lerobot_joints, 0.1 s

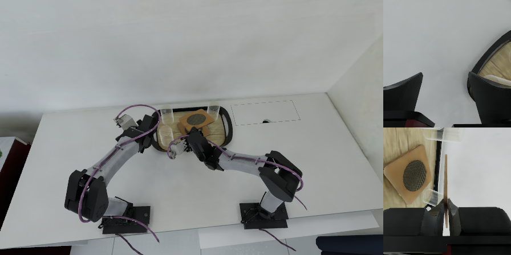R joints 54 99 56 15 26 -77, 359 2 163, 82 38 -42, 38 18 91, 6. L joints -23 84 60 -47 -44 -61, 311 281 141, 50 54 -68, 72 -69 -1, 87. Camera -105 34 962, 51 -3 -86, -3 -100 1
{"right_j1.pos": 53.7, "right_j2.pos": 98.9, "right_j3.pos": 56.0, "right_j4.pos": 14.7, "right_j5.pos": 25.7, "right_j6.pos": -76.7, "right_grip.pos": 7, "left_j1.pos": -23.0, "left_j2.pos": 83.7, "left_j3.pos": 60.4, "left_j4.pos": -46.7, "left_j5.pos": -43.9, "left_j6.pos": -61.1, "left_grip.pos": 99}

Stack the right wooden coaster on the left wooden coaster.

{"right_j1.pos": 52.1, "right_j2.pos": 104.4, "right_j3.pos": 52.0, "right_j4.pos": 23.4, "right_j5.pos": 23.5, "right_j6.pos": -78.2, "right_grip.pos": 0, "left_j1.pos": -23.0, "left_j2.pos": 83.7, "left_j3.pos": 60.4, "left_j4.pos": -46.7, "left_j5.pos": -43.8, "left_j6.pos": -61.1, "left_grip.pos": 100}
